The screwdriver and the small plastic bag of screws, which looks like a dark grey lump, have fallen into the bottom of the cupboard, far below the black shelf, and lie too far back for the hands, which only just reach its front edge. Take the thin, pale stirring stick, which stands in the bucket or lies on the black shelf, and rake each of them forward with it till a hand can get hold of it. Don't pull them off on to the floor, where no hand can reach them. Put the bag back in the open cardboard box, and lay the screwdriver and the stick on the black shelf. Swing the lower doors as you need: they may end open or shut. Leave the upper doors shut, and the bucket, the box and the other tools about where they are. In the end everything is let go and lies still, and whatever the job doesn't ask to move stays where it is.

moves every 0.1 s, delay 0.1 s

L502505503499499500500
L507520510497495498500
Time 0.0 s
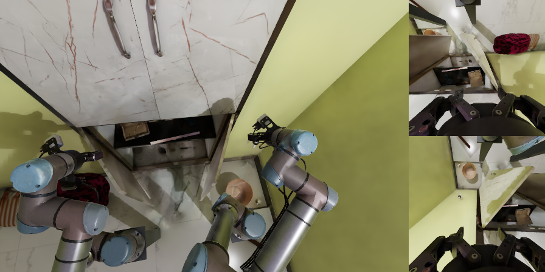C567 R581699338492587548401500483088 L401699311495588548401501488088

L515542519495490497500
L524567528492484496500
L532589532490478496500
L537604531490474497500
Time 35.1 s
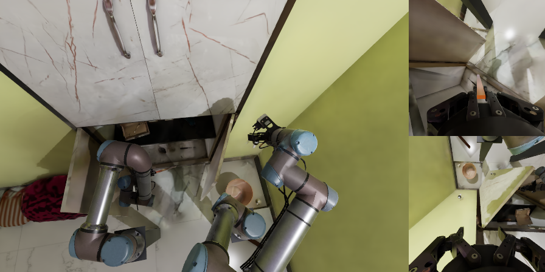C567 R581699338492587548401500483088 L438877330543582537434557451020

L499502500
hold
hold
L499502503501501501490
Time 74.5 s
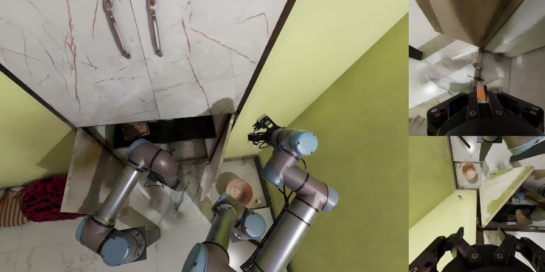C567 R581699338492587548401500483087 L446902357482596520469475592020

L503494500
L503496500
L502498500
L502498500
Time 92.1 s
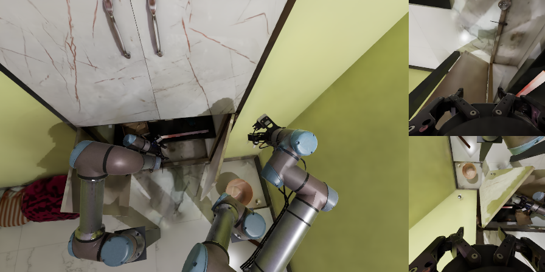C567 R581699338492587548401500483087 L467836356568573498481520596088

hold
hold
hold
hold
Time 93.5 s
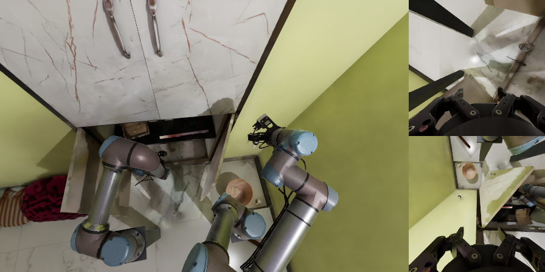C567 R581699338492587548401500483087 L460889333537590477454539580088

L477566454489495520500
L484543469493497513500
L490524482496498507500
L495512491498499504500
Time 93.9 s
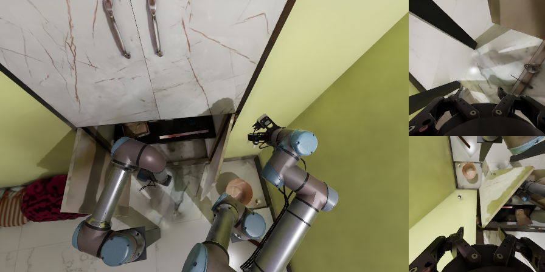C567 R581699338492587548401500483087 L455904323523593470445538575088

L497506495
L499504497
L499502498
hold
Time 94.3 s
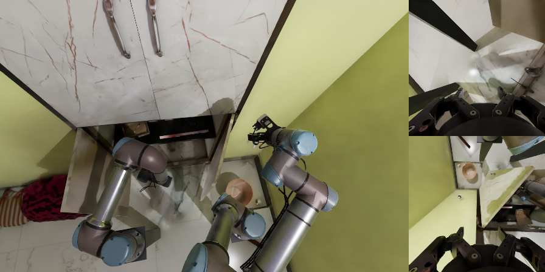C567 R581699338492587548401500483087 L454905322522593469444537574088

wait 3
L500502504500499500500
L498511512501496501500
L495525524502492503500
L489543537503486506500
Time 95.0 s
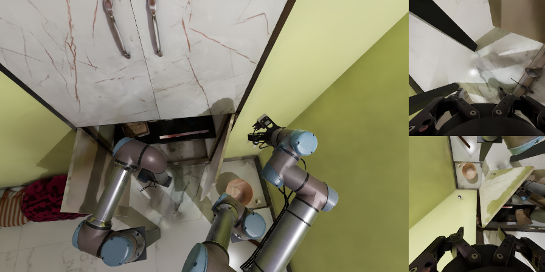C567 R581699338492587548401500483087 L454907323522593470443537573088

L483560550505480509500
L477575561506474511500
L470588569507469513500
L463598573509464514500
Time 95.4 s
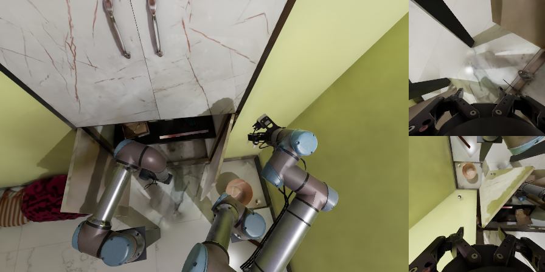C567 R581699338492587548401500483087 L450922336519596477428529563088

L455604573510461514500
L463581554508469511500
L458581551509467510500
L453581546509465510500
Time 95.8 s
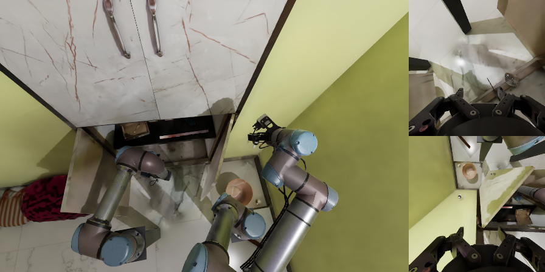C567 R581699338492587548401500483087 L442942350514598488412518543088

L446586545511461510500
L440587541512459510500
L438583534512459510500
L439574525512460508500
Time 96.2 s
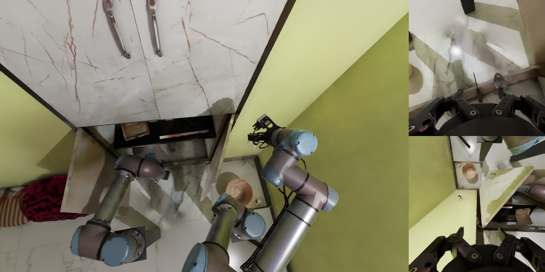C567 R581699338492587548401500483087 L428965363506600501401506511088

L443564517512463507500
L449552510510468506500
L458541506509474504500
L468528503507481503500
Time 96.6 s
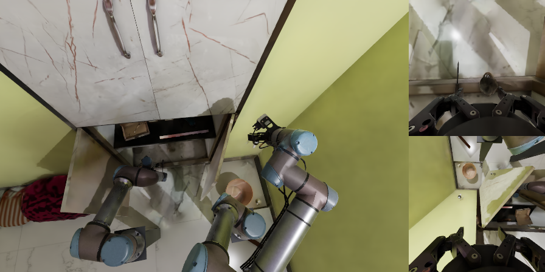C567 R581699338492587548401500483087 L415980367499599511402501482088

L479518501505487502500
L488510500503493501500
L493505500501496501500
L497502500
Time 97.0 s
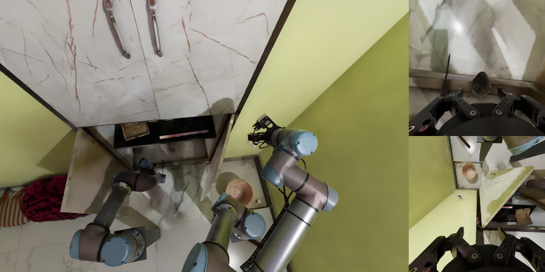C567 R581699338492587548401500483087 L410985367496599515404500472088

L498500501
hold
hold
hold
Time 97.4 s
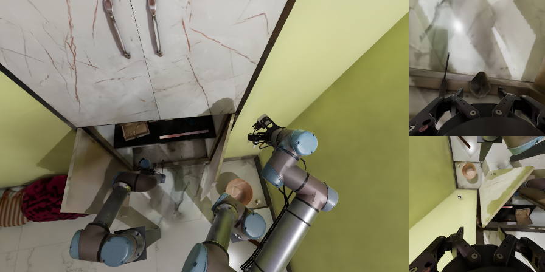C567 R581699338492587548401500483087 L410985367495599515404500472088

L499504502
L499507503
L499508502
L499510502501500500494
L499510502501500500494
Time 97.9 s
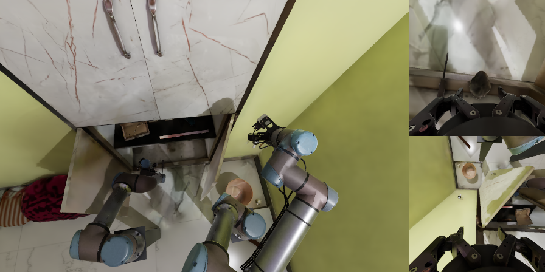C567 R581699338492587548401500483087 L410986368495599515404500471088

L499510502501500500494
L499510502
L499510501
L499509501
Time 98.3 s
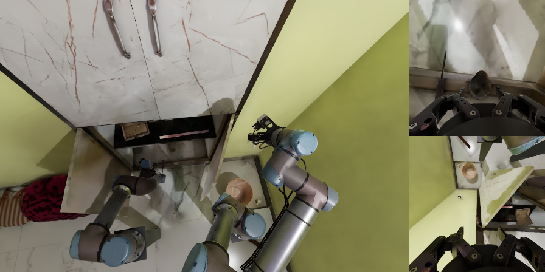C567 R581699338492587548401500483087 L409988369495599516404500471082

L499508501
L500507501
L500507500
L500507500
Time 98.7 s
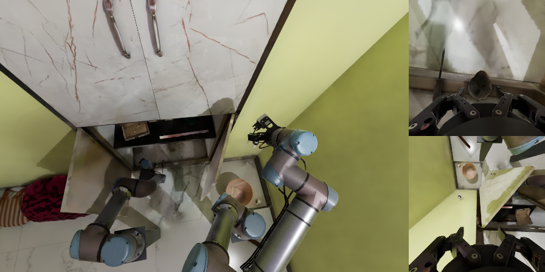C567 R581699338492587548401500483087 L409990369495599516404500471082

L500506500
L500506500
L500505500
L500504500
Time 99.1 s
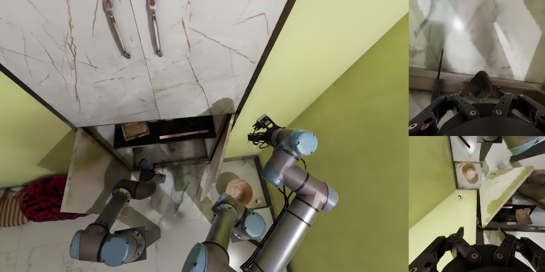C567 R581699338492587548401500483087 L409992369495599516404500471082

L500504500
L500504500
L500504500
L500504500
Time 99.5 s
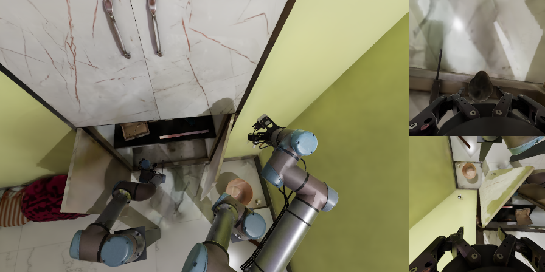C567 R581699338492587548401500483087 L409993369495599516404500471082

L500505500
L500504500
L500504500
L500504500
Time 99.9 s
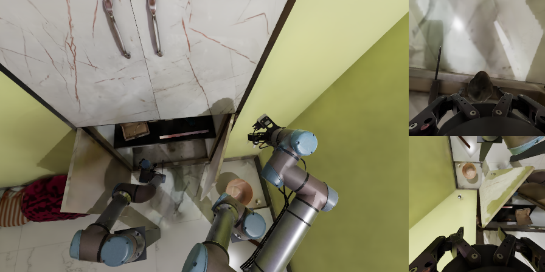C567 R581699338492587548401500483087 L409994369495599516404500471082

L500504500
L501503500
L501502500
hold
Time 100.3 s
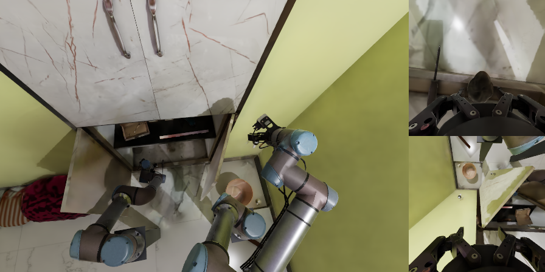C567 R581699338492587548401500483087 L409994370495599516404500471082

hold
hold
hold
hold
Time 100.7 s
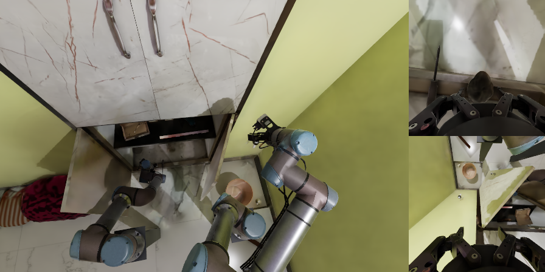C567 R581699338492587548401500483087 L409995370495599516404500471082

hold
L500500500500500500472
L500500500500500500472
L500500500500500500472
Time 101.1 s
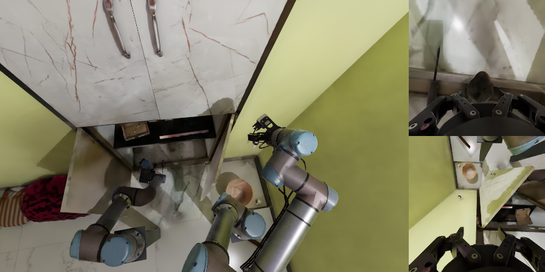C567 R581699338492587548401500483087 L409995370495599516404500471082

hold
L500500500500500500480
L500500500500500500491
L500500500500500500492
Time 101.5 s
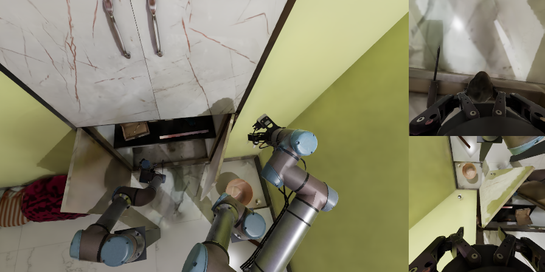C567 R581699338492587548401500483087 L409995370495599516404500471062

L500500500500500500492
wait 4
L500498500
L500496500
L500491500
L500486500
L500480502
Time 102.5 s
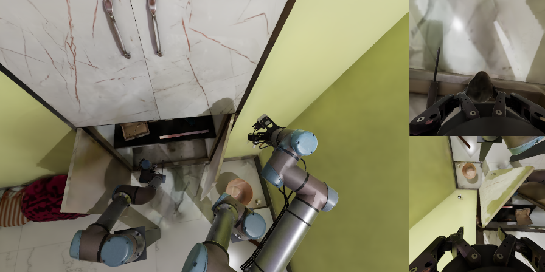C567 R581699338492587548401500483087 L409994369495599515404500471062

L500477503
L500477502
L500477502
L500482502
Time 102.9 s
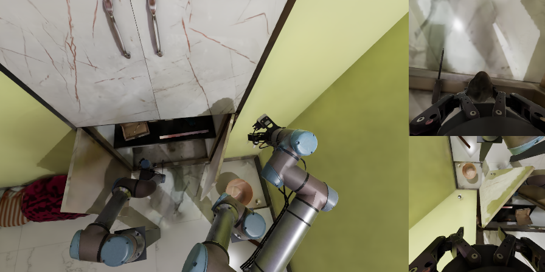C567 R581699338492587548401500483087 L409990369495599515404500471062

L500487503
L500492503
L500495503
L500497503
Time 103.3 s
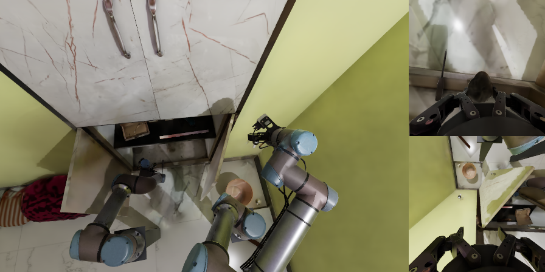C567 R581699338492587548401500483087 L409987369495599515404500471062

L500497503
L500498502
L500499502
hold
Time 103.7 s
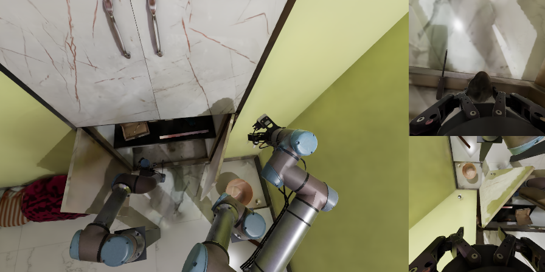C567 R581699338492587548401500483087 L409986369495599516404500471062

hold
hold
hold
hold
L500501498
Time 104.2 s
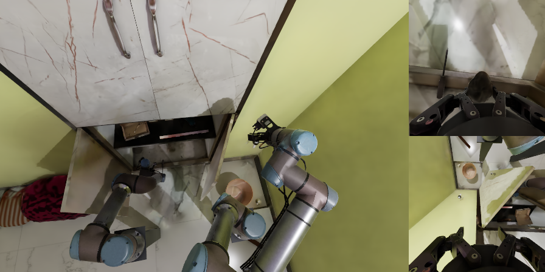C567 R581699338492587548401500483087 L409986370495599516404500471062

L500501497
L500501497
L500501498
hold
hold
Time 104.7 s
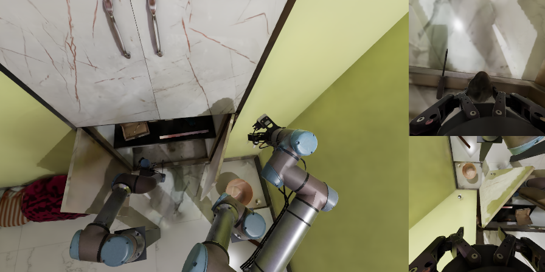C567 R581699338492587548401500483087 L409986370495599516404500471062

hold
L500499500
L500495501
L501489501498499502490
L502481503497498503490
L502471505496497504490
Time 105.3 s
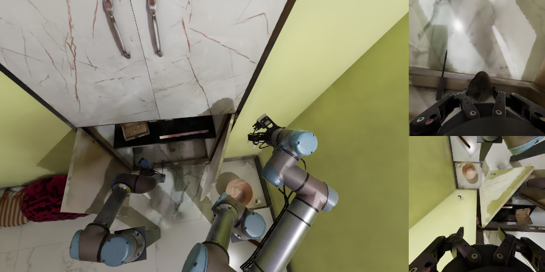C567 R581699338492587548401500483087 L409985369494599515404499471062

L502462502495496506490
L502453499494496507490
L502443496494496508490
L502433491494495509490
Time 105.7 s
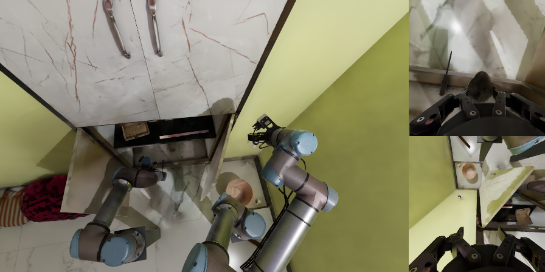C567 R581699338492587548401500483087 L409976368489599510406493468062

L501423486494495510490
L500414479493495511490
L498405472493495512490
L496399465493495513490
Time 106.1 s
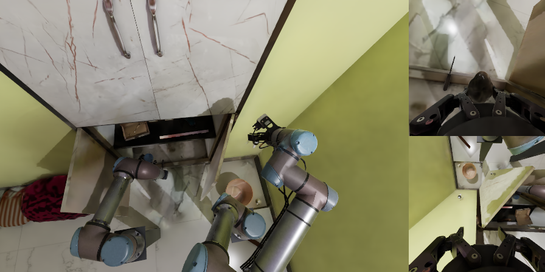C567 R581699338492587548401500483087 L410958364480598503408483465062

L493393458494495513490
L490390451494495514490
L487389446495496513490
L485390442496496513490
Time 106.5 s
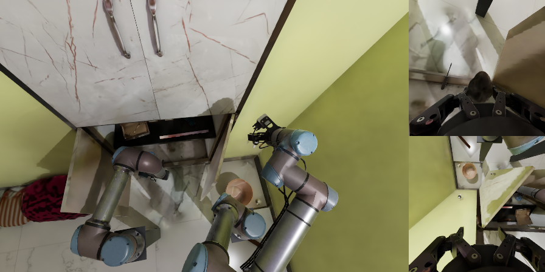C567 R581699338492587548401500483087 L408936355471596498412472462062

L483394440496497513490
L482399440497498512490
L482407442497498511490
L482417446498499510490
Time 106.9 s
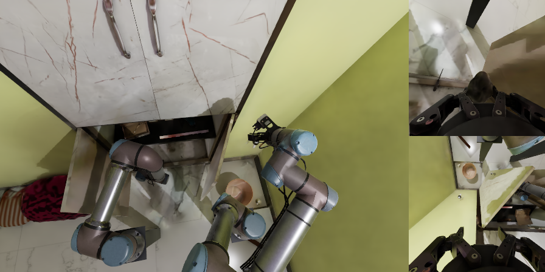C567 R581699338492587548401500483087 L404911341461592493416462461062

L484429452498499509490
L486442461499499507490
L489458472499499505490
L493473483500500503490
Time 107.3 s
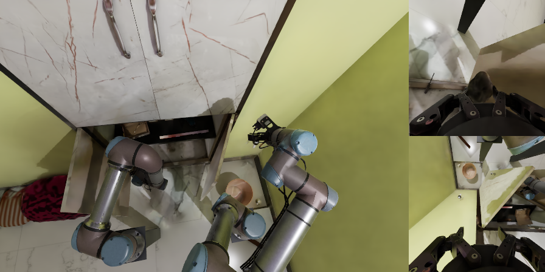C567 R581699338492587548401500483087 L400892328454588491420454461062

L496484491
L498491496
L499495499
L500497501
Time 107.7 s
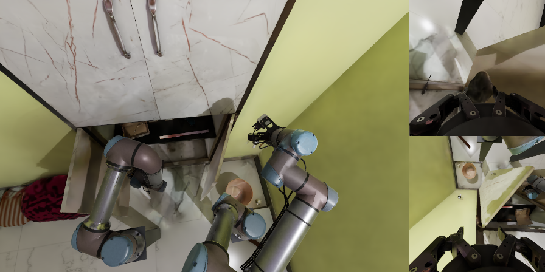C567 R581699338492587548401500483087 L399888325453588491421453461062

L500498501
hold
hold
hold
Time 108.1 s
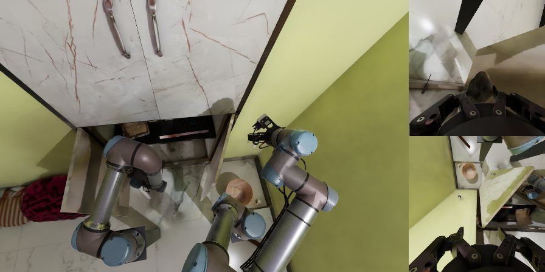C567 R581699338492587548401500483087 L399887326453588492421453461062

L501489513503499500490
L503458544512498501490
L504413581525496501490
L503418575523496501490
L501381593532494501490
L499406570525496501490
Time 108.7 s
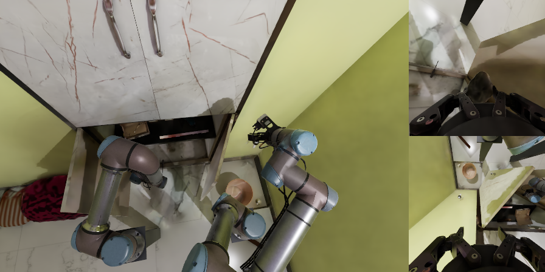C567 R581699338492587548401500483087 L400870343452588506422461451062

L496377578531494501490
L496405556524495501490
L493389556527494500490
L493402545523495500490
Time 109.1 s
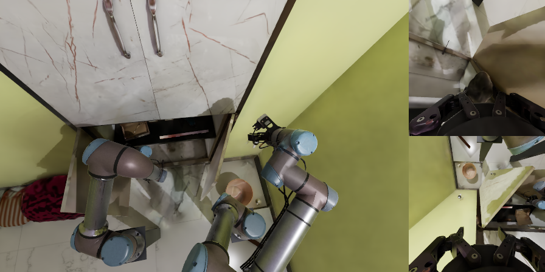C567 R581699338492587548401500483087 L400844360451584524425473440062

L494426532517496500490
L495451520511497500490
L497473510506498500490
L498487505503499500490
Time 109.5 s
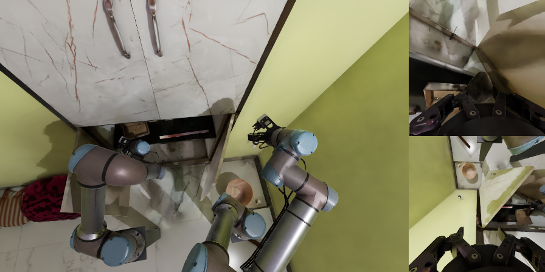C567 R581699338492587548401500483087 L399827367450580533426481435062

L498495502
L498498500
hold
hold
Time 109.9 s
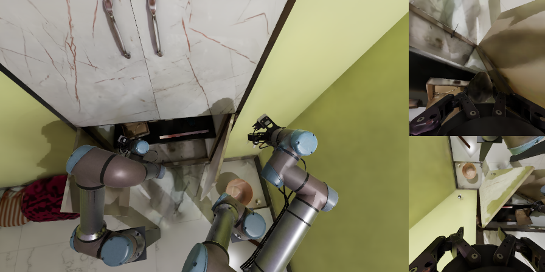C567 R581699338492587548401500483087 L398825368450580534427482434062

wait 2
L502504505499500499490
L505510520497500495490
L509518542495501491490
L511526564493502485490
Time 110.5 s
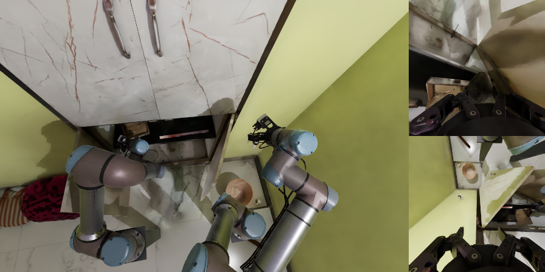C567 R581699338492587548401500483087 L398825369451580534427483434062

L510529582492503481490
L508527592492503478490
L504523593493504478494
L500517584494504479494
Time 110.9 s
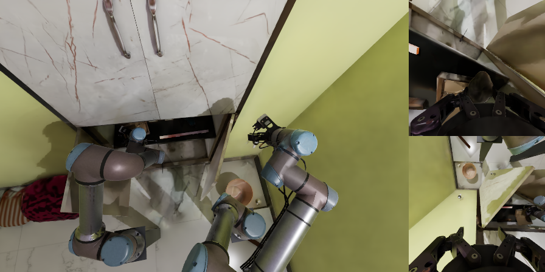C567 R581699338492587548401500483087 L401832390466590529423491437060

L498511565496503484494
L498506543497502489490
L499504525498501493490
L500503513499501496490
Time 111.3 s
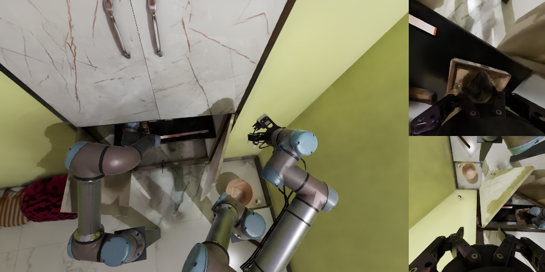C567 R581699338492587548401500483087 L401835405478594526421499439060

L500502506
L501502503
L501502501
hold
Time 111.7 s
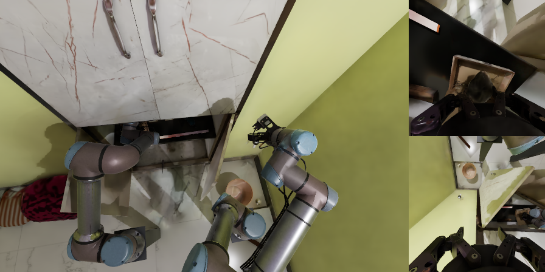C567 R581699338492587548401500483087 L401835406480594526421500439060

hold
hold
hold
hold
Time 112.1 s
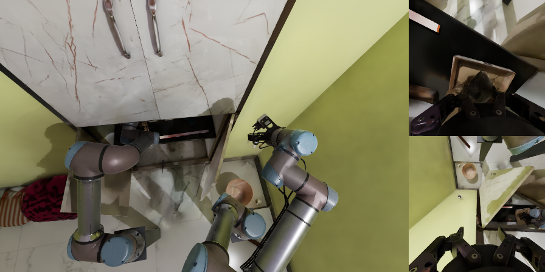C567 R581699338492587548401500483087 L401835406480595526421500439060

hold
L500505500
L500510500
L500516500
L500520500
L500522501
L500523501
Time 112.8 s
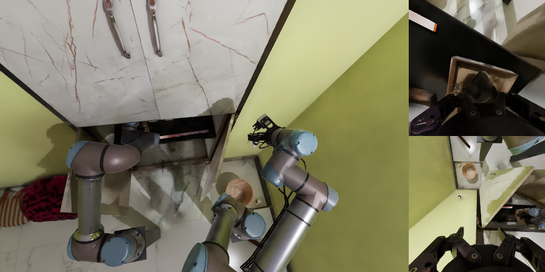C567 R581699338492587548401500483087 L401839406480595526421500439060

L500523501
L500522501
L500516501
L500511501
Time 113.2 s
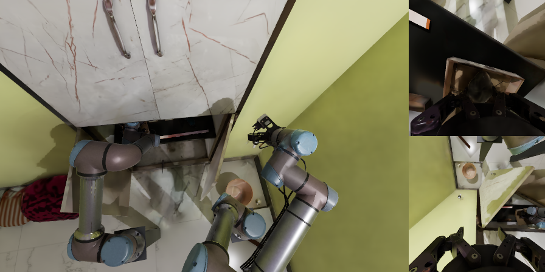C567 R581699338492587548401500483087 L401844406480595526421500439060

L500506501
L500503501500500500516
L500501501500500500516
L500499500500500500516
